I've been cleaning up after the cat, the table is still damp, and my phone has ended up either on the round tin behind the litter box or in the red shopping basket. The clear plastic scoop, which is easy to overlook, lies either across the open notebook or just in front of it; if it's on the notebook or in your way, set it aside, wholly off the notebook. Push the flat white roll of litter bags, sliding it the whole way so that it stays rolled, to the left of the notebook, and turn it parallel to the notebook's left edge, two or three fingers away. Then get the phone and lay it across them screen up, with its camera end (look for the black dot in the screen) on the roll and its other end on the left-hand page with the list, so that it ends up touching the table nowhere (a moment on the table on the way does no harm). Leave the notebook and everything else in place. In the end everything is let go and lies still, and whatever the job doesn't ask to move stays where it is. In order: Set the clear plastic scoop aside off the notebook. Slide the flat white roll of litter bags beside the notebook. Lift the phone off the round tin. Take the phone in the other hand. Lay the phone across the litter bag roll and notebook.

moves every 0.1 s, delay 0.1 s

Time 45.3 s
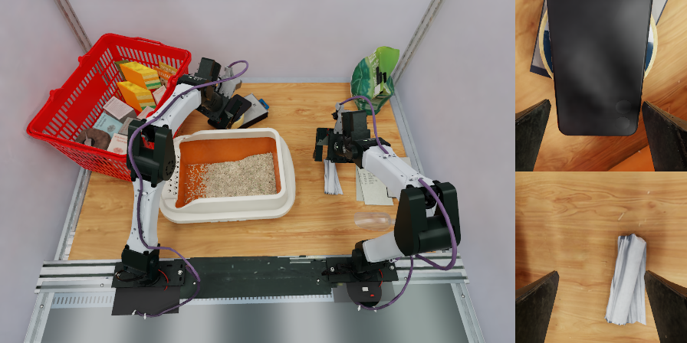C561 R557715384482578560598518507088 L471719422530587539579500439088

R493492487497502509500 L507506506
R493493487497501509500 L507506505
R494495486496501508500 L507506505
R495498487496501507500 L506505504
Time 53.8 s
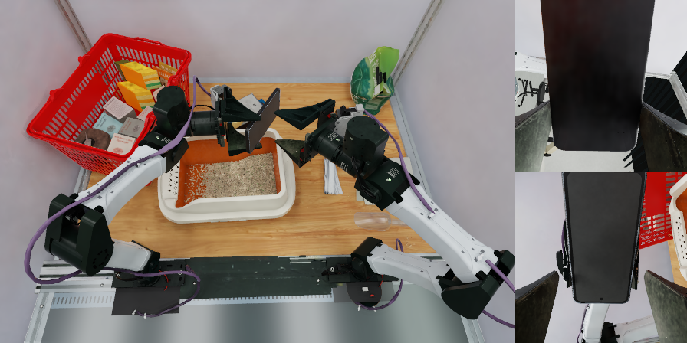C561 R512643358432516572506599484088 L503643354600497507496402517078

R500502500
R500502500 L501503502
R500502500 L501503502
R500502500 L500502501
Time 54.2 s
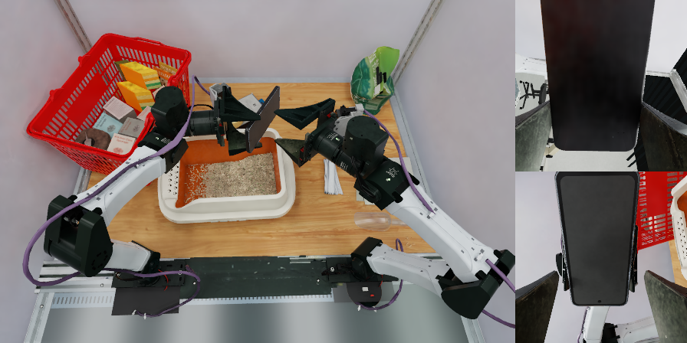C561 R512643359432516572506599484088 L503642354600497508495401517078

R500502500 L500502501
R500502500 L500502501
R500502500 L500502501
R500502500 L500502501
R500502500 L500502501
L500502501
L500502501
R500502500 L500502501
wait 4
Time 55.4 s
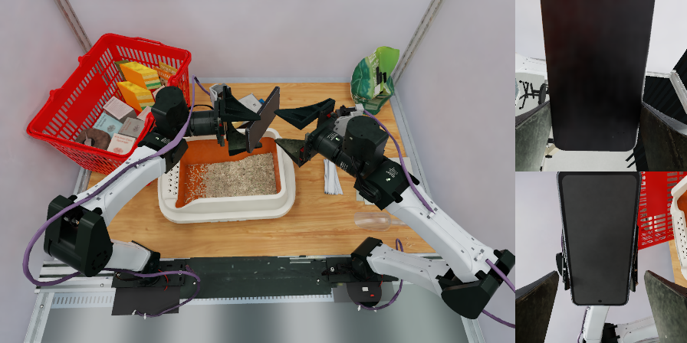C561 R511643359432516572506599484088 L503643354600497508496402517078

R493501504499499501500
R487500508499498502500
R486499509500498502500
R487494510501498503500
R490487508503499505500
R493483505504499505500
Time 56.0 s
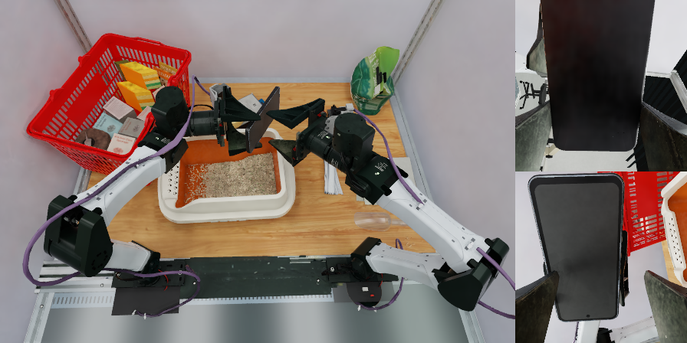C561 R507647362432520571509598481088 L503643354600497508496401517078

R494484504503499505500
R494485504503499505500
R493486505503499505500
R492487506503499505500
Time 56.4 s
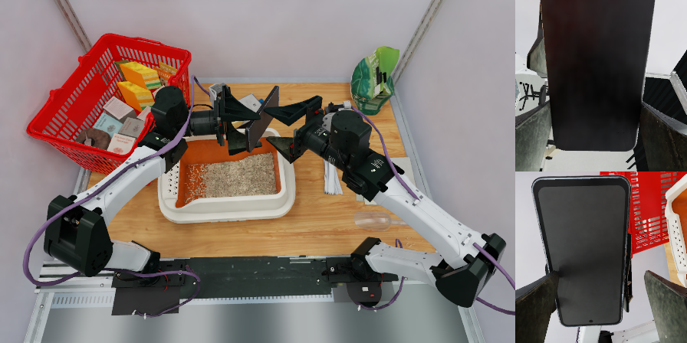C561 R506647364433519571508598482088 L503643356599497510495402517078

R491488506502499504500 L501501498
R491488505502499504500 L502500496
R492488504502498504500 L502500494500503500490
R493488501502498504500 L503501492500504500490
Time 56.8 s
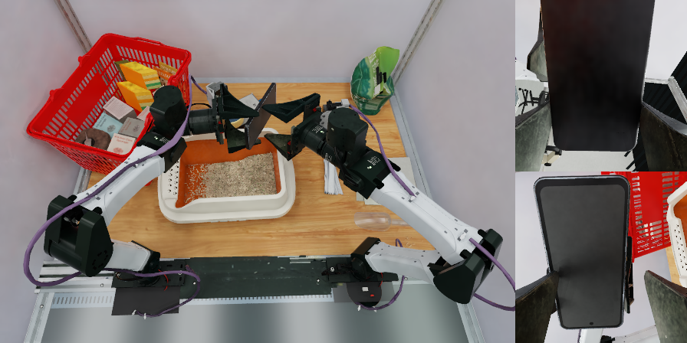C561 R505647365434519572508598482088 L502643357599497513495402517078

R493488500502497504500 L503500491500505500490
R493488500502497504500 L503500491500505500490
R493488500502497504500 L503500490500505500490
R493488500502497504500 L503500490500505500490
R494488499503497504500 L503500490500506500490
R494488499503497504500 L503500490500506500490
R497488495502497504500 L503500490500506500490
R499487492502497505500 L503500489500506500490
R501487490502497505500 L503500489500506500490
R501487490502497504500 L503500489500506500490
R502488489502497504500 L502499491500504500490
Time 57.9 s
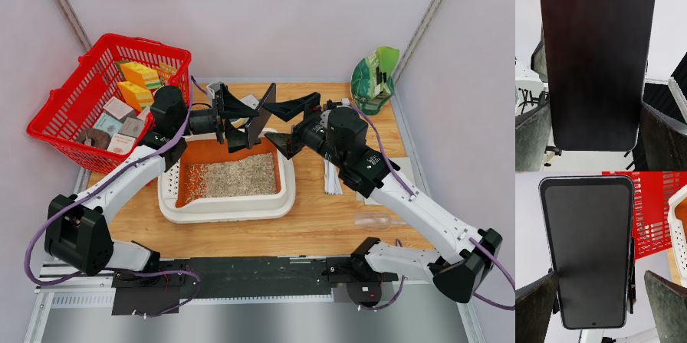C561 R506645365434518573507598483088 L503643356599497510495402517078

R503491489501497503500 L501498495
R505492488501497503500 L498497503
R507493487501498503500 L497497507500496499490
R506496489 L497497507500496499490
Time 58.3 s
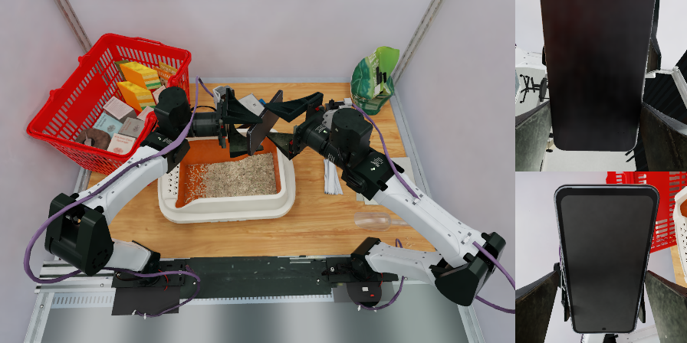C561 R507644363433516572506598484088 L504643353600497504497402517078

R504498492 L497497507500496499490
R503499493 L498498506500496499490
R502500494 L498499505499497500490
R501501495 L498499504
